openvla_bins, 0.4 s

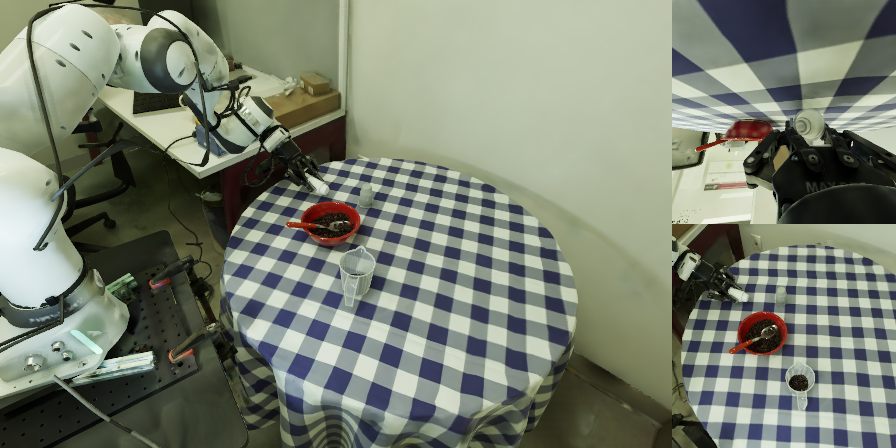R -61 -121 1114, 66 75 10, 54 -55 64, 42. Camera 672, 0 -76 -65

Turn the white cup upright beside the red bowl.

132 126 114 161 110 173 6
